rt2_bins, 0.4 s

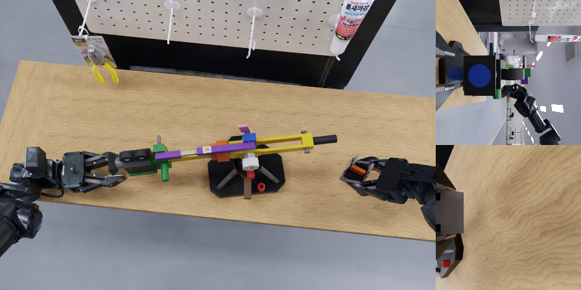R 468 -291 204, 29 63 -72, -91 41 -2, 46. L 415 243 231, 18 -98 5, -98 -18 -1, 33. Camera 136 -7 1164, 36 4 -93, 11 -99 0

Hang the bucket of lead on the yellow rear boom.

0 137 132 141 126 125 69 251 128 128 128 128 128 128 177
